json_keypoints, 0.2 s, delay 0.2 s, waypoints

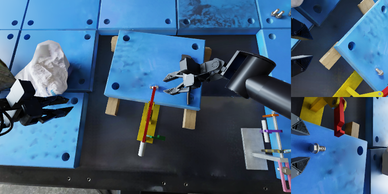R 382 -47 105, -3 68 -73, 100 3 -1, 46. L 261 362 189, 31 -39 -87, -79 -61 0, 33. Camera 161 19 764, 24 4 -97, 4 -100 -4
{"right": {"points": [385.3, -128.7, 193.0, 349.0, -48.0, 105.5, 414.7, -45.7, 105.1]}, "left": {"points": [224.3, 409.4, 293.2, 239.8, 345.9, 189.1, 282.2, 378.3, 189.3]}}

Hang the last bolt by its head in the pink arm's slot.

{"right": {"points": [384.3, -127.3, 192.7, 348.0, -47.4, 104.5, 414.3, -45.4, 103.9]}, "left": {"points": [224.7, 409.6, 293.2, 240.0, 345.9, 189.1, 282.7, 378.5, 189.3]}}
